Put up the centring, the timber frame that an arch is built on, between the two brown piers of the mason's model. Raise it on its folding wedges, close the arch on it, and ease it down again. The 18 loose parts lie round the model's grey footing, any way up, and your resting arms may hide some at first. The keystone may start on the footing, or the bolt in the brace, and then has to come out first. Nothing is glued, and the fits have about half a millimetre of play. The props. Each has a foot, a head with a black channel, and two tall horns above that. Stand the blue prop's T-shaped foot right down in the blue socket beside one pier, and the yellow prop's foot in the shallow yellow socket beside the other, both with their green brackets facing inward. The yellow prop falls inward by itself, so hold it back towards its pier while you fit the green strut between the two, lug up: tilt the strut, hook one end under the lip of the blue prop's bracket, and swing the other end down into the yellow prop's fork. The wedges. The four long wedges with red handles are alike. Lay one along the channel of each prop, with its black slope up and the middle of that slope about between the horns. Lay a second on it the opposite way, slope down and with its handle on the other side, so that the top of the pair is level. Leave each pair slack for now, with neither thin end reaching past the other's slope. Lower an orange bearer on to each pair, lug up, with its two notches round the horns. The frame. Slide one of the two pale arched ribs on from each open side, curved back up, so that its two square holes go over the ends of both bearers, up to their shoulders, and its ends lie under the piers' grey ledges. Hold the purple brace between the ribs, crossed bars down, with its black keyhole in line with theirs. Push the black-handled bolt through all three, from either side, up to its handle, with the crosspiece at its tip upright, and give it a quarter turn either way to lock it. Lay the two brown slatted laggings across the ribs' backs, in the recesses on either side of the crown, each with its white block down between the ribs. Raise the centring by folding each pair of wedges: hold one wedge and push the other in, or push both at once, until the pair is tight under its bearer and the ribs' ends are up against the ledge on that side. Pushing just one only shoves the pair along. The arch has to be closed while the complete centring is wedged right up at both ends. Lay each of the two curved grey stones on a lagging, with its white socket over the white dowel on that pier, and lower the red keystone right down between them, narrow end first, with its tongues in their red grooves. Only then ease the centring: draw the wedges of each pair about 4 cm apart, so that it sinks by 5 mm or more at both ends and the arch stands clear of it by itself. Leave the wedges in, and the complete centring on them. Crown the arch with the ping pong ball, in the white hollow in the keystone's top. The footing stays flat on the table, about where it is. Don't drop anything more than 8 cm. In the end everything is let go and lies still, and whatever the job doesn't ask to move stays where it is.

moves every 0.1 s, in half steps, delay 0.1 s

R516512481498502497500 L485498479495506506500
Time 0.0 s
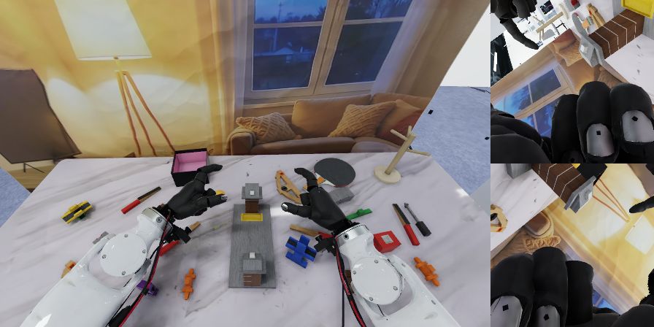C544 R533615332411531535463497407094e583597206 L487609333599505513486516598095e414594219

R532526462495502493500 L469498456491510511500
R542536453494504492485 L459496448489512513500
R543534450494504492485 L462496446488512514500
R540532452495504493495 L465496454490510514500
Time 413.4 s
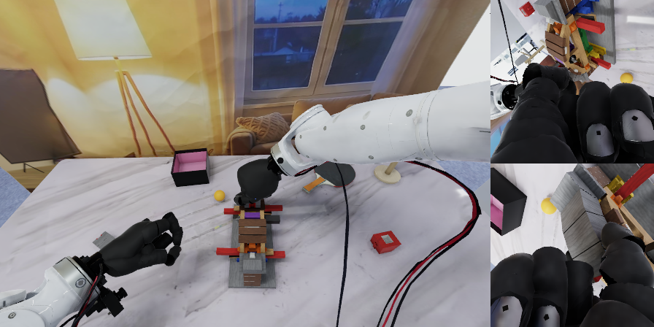C544 R506614337502595533600499495039e571521275 L469602297593535512482516597000e374540218

R502504503
R502504503
R502504503
R500500500
hold
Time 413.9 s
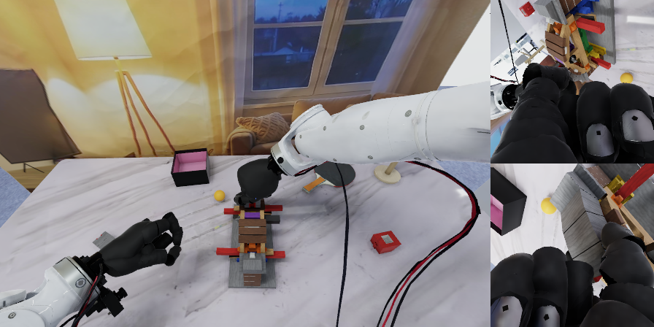C544 R506614337502595532600499495039e571522275 L469602297593535512482516597000e374540218

hold
hold
hold
R500500500500500500514
R500500500500500500506
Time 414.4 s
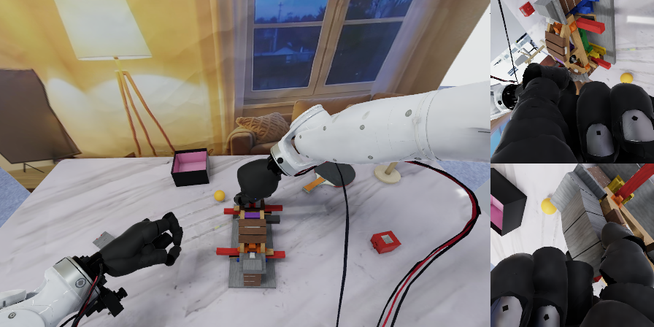C544 R506614337502595533600499495039e571521275 L469602297593535512482516597000e374540218

hold
hold
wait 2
R500500500498500501510
R500500500498500501510
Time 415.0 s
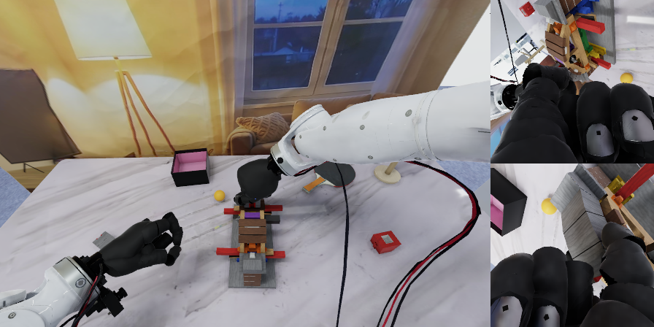C544 R506614337502595533600499495042e571521275 L469602297593535512482516597000e374540218

R501502502500500500505
hold
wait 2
R502492499
R499484496
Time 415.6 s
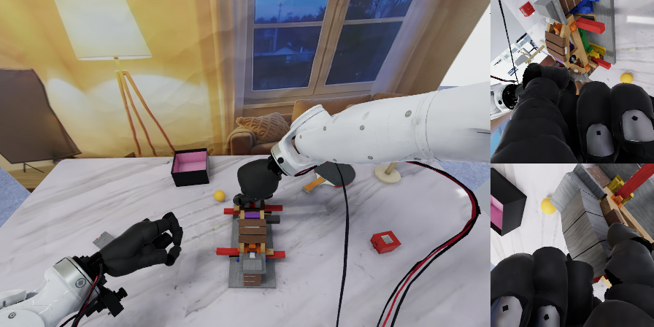C544 R506614337502595532600500495048e571521275 L469602297593535512482516597000e374540218

R500474493
R499468491
R500460490
R499454488
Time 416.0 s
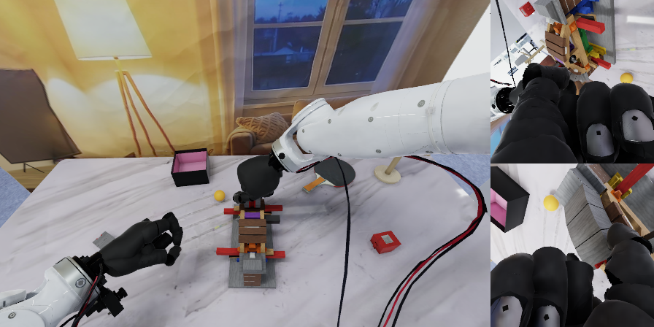C544 R506609336502595532600499495048e573518274 L469602297593535512482516597000e374540218

R500470493
R498488497
hold
hold
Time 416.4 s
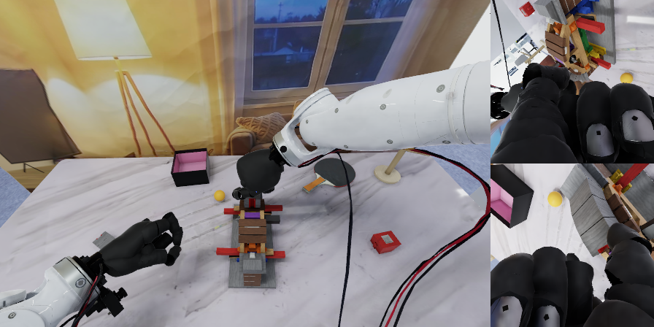C544 R506605335502595533600500495048e576514273 L469602297593535512482516597000e374540218

hold
R520494491493510510500 L474512509504508509500
R540488484487520519500 L448522517508514519500
R548490485488522521500 L430526530509514523514
R541494485489518520500 L432526529509516523507
R532496487490514514500 L440520526508512519500
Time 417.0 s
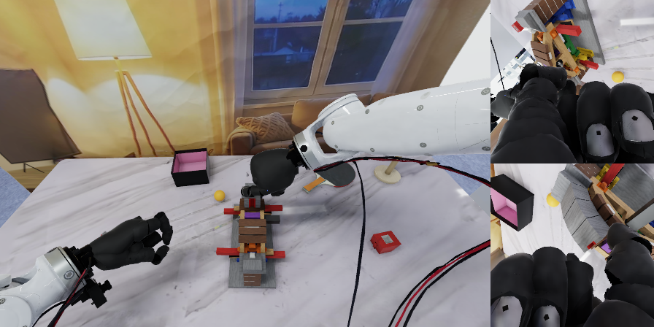C544 R514602332492597525597513481048e586515269 L459607300588548502493509599006e374538216

R532498487490516514500 L440522526507512520507
R534498486490518517500 L437524525508516521508
R534500488490516514500 L442520526508512519500
R531502485489514515500 L444520525508512519512
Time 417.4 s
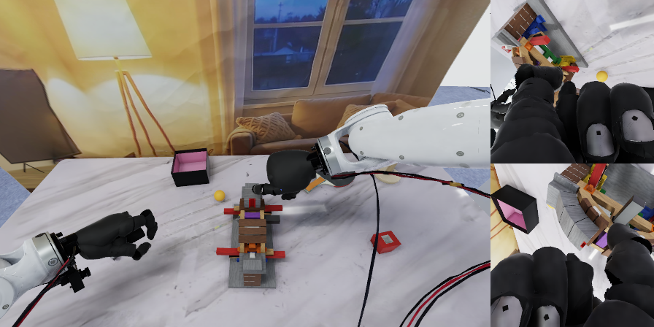C544 R520602330485597520593520470048e593516265 L448612303581558497501504600008e374538216

R533502484488516518500 L441524524508516521512
R534504486490516514500 L444520525508514519505
R533504484490516514500 L446520524508514519511
R534504486490516517500 L441524524508516521511
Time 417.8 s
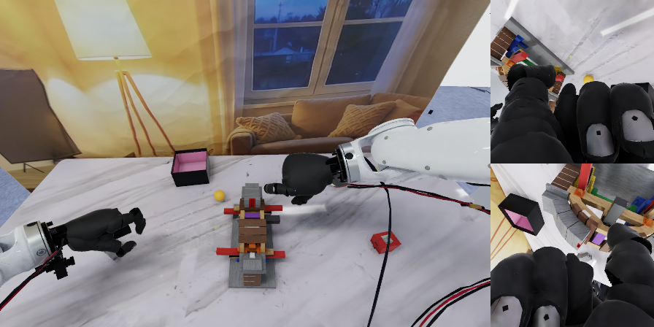C544 R526601327476596515586528458048e600519260 L437616307572569491512500599022e374539219

R532506487492516516500 L446520524507514517506
R531506485489516515500 L446520524508514519512
R534506483488516518500 L440524526508516521511
R534508486490514514500e531522471 L447518525507512517505
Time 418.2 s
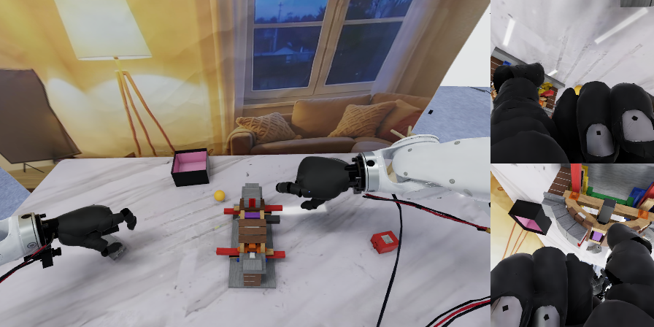C544 R533601325465593512576536445048e607522255 L424622311557581487526497596038e375541223

R533508484490516514500 L447520525508512519511
R531504485488518518500 L441524524508516521511
R530506486490516517500 L449520524507514517506
R531510485490514514500 L447518525507512517506
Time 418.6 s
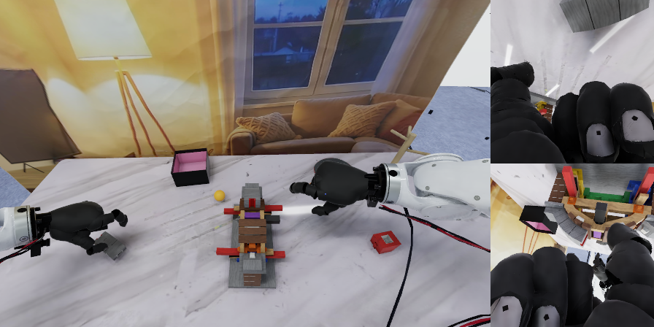C544 R540602322456589510564539434048e612526249 L413627316544588486537496593048e377543228

R533510484489516515500 L444522525508514519506
R533512484489516515500 L449518524507514517500
R530512484490514514500 L459516519505510514500
R527512486492512513500 L467514516505508511500
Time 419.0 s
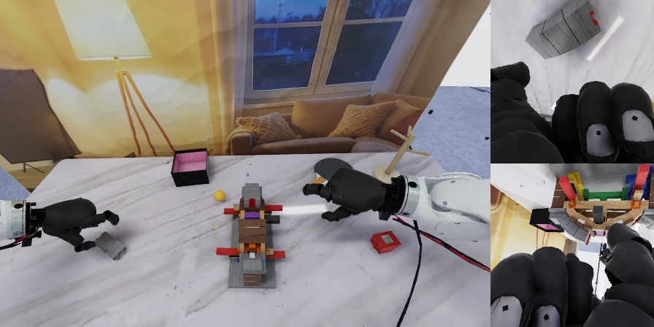C544 R546604320447584510552541425048e616528244 L402631320532594487546497589053e379546233

R524512488493512510500 L473514510504508509500
R519510492494510509500 L477510509503506508500
R513506494495506506500 L486506508502504506500
R513508494495506506500 L493508505
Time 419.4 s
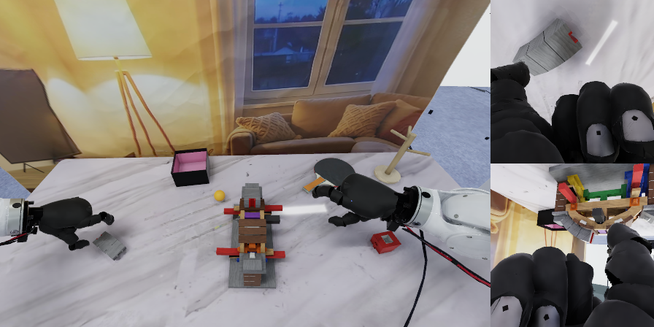C544 R549605318443581510545541421048e618530241 L398633321526596488550498586053e381547235

R515508494496506505500 L497512502
R517510493496506505500 L496516501500502503500
R517508496495508506500 L496516501e505496514
R515508494495508506500 L498514501501502502500e505496514
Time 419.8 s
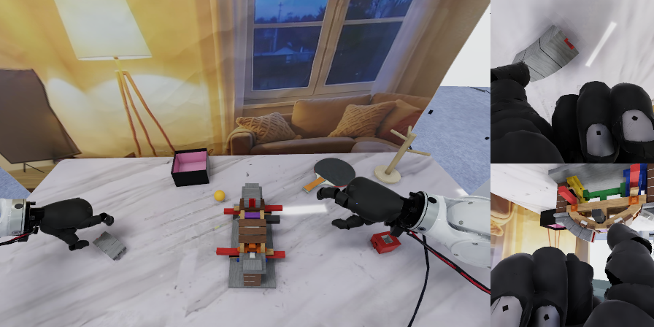C544 R552606318440579510539541418048e618531240 L397635321524596488551498586053e382548237

R511506495498504504500 L497508502
R505504497
R502504499
hold
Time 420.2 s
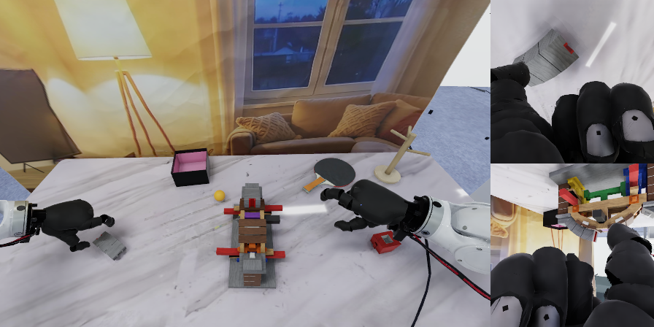C544 R553606317438578511536540416048e619532239 L396637322524596488552498586053e383548239

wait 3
L505520497
L510536493500500503500
L507532490
L507524493
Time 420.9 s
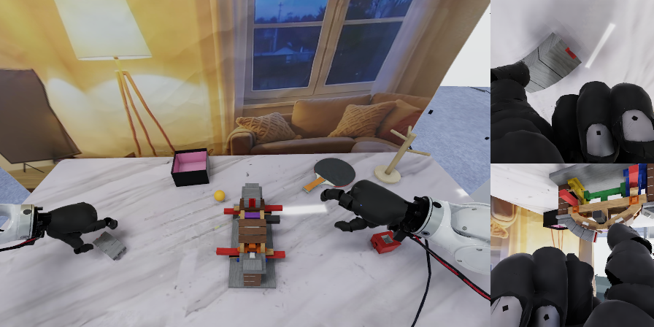C544 R553607317438578511536540416048e619532239 L397640321522597488552499585053e383549239

L507524495
L505524494
L504520495
L505516497
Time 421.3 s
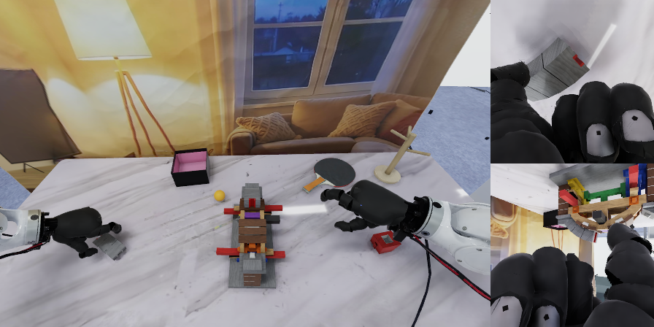C544 R553607317438578511536540416048e619532239 L398645321522597488552499585053e385551240

L505516497
L503512498
L502512496
L502514496
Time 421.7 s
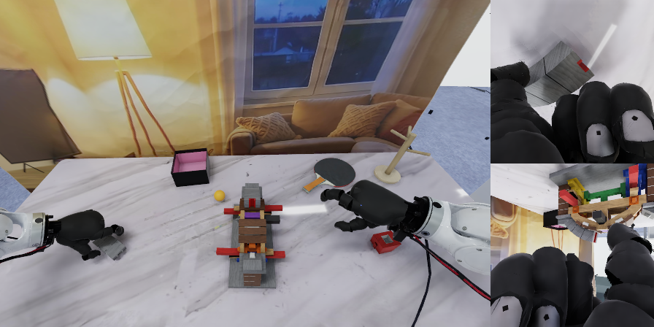C544 R553607317438578511536540416048e619532239 L399647320522597488552499585053e385553241

L502510496
L500506497500498500488
L500502500500498500488
L499500498500500500495
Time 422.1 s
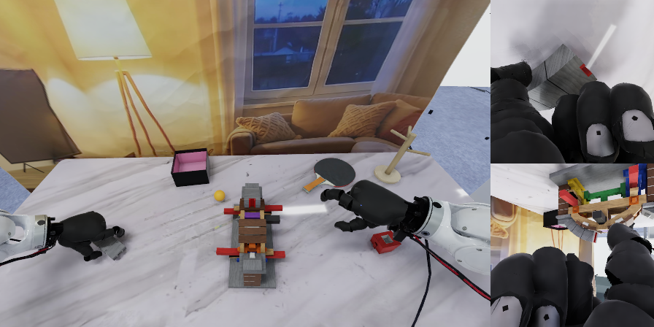C544 R553607317438578511536540416048e619532239 L399649320522597488552499586047e386553241

hold
hold
hold
L499500498500500500492
L499500498500500500492
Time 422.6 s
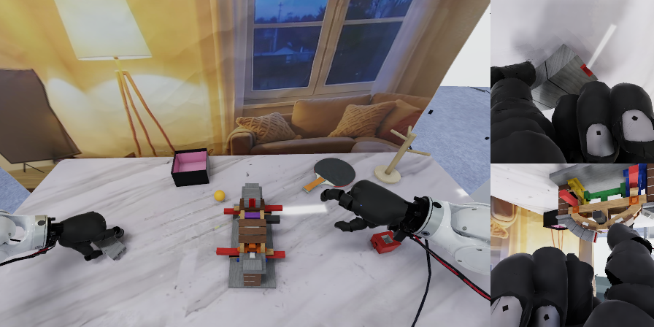C544 R553607317438578511536540416048e619532239 L399649320522597488552499586042e386553241

hold
hold
hold
L500500500500500500463
L500500500500500500463
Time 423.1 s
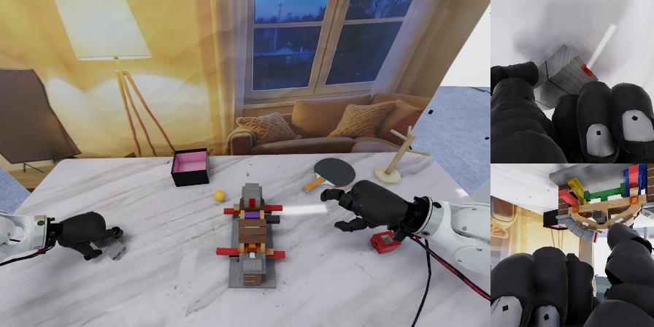C544 R553607317438578511536540416048e619532239 L399649320522597488552499586040e386553241

L500500500500500500463
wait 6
L507476500
L512450499500502500490
L542430500507512500490
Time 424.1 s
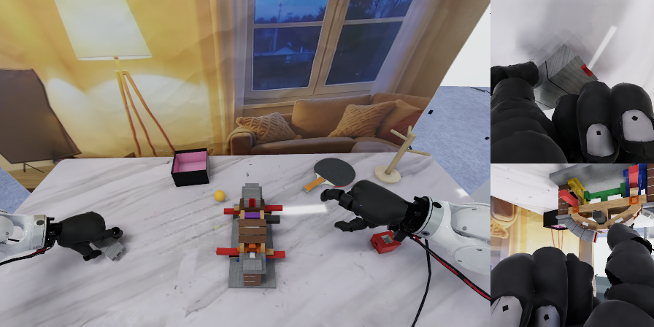C544 R553607317438578511536540416048e619532239 L400645319521597487552500585040e383550238

L568428499512518504490
L586430497513522505490
L590430495513524505490
L583442495512522504490
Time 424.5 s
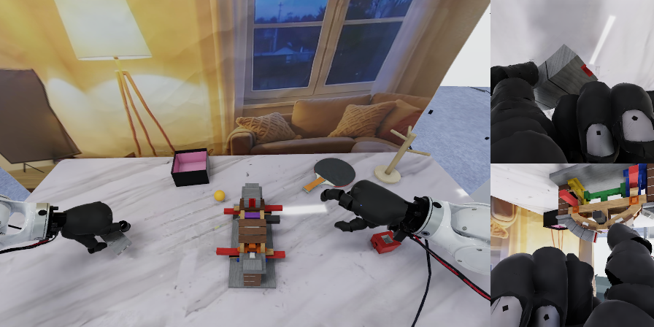C544 R553607317438578511536540416048e619532239 L415632318516598492564496576040e379544233

L571452496511520502490
L564460496510518503490
L565462498510516503490
L568464496511518505490
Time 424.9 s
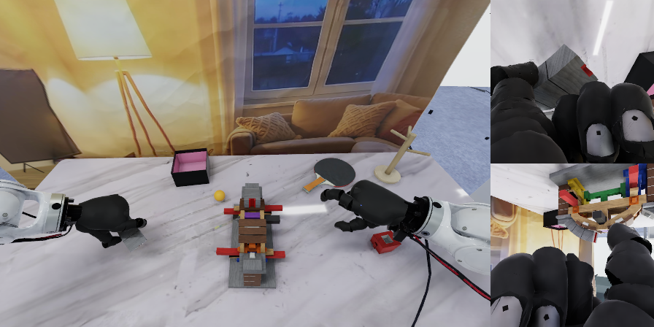C544 R553607317438578511536540416048e619532239 L427624317513599497573493568040e378541232

L565466495511518505490
L568468496510518503490
L571470496510518503490
L573472495510520503490
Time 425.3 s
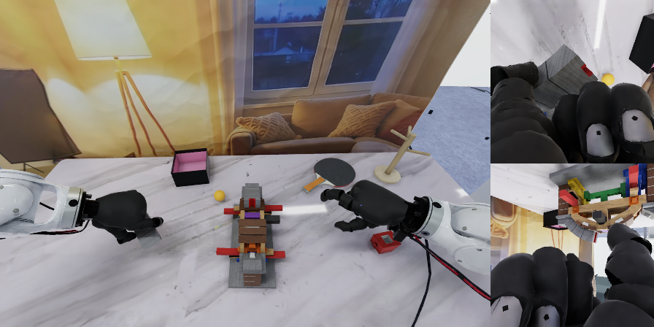C544 R553607317438578511536540416048e619532239 L440619316509600502581492558040e378540233

L573472495511520505490
L573474495511520505490
L573474495510520503490
L573476495510518503490
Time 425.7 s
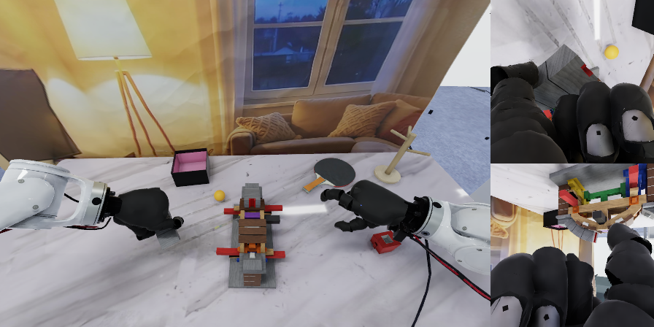C544 R553607317438578511536540416048e619532239 L454614314506600508588491546040e380540237

L574478494511520505490
L574478494511520505490
L574480494511520505490
L576484493511520505490
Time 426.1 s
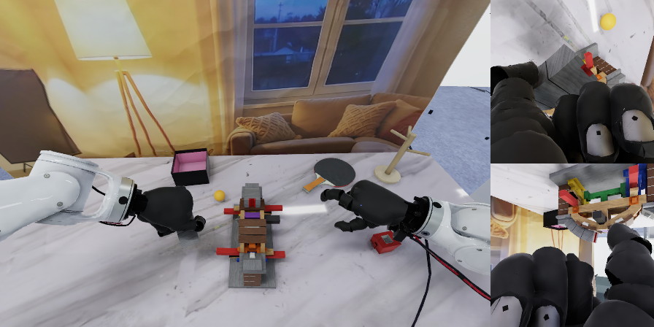C544 R553607317438578511536540416048e619532239 L469610313503599515595492531040e384541244

L575486491508520504490
L576488493508520504490
L577492494511520505490
L576494493511520505490
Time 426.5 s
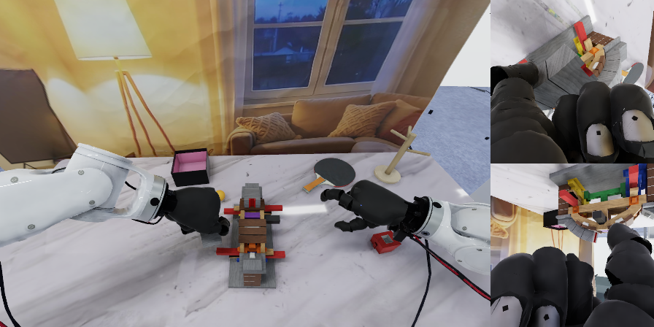C544 R553607317438578511536540416048e619532239 L482608312502598521598494520040e389542250

L575500491511520505490
L569504493511520505490
L560504494508516504490e539494538
L535502497504510502490e525492524
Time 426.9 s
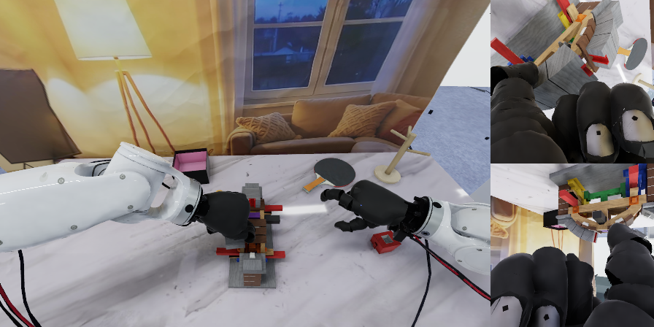C544 R553607317438578511536540416048e619532239 L498608310502596528600496504040e397544259

L528506498504508502490
L526510499504508502490
L531510495502508503490
L525508497502506503490
